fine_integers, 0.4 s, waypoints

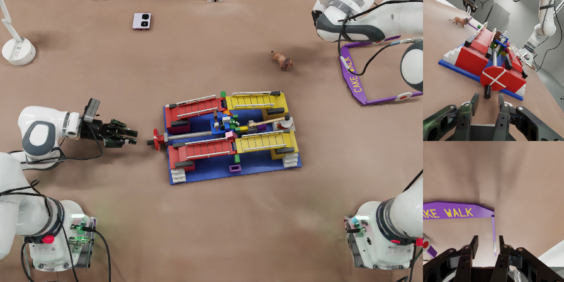R 708 -520 102, 8 -59 -81, 99 14 0, 40. L 282 302 61, -8 -93 -35, -85 -12 52, 38. Camera -94 15 1027, 35 1 -94, 1 -100 -1
70758,-52018,10237,17146,19644,-5573,3994,28155,30220,6066,16963,-10075,6012,3767

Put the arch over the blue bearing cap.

71974,-53036,8186,16931,19678,-5607,3995,28147,30219,6058,16973,-10032,6054,3759
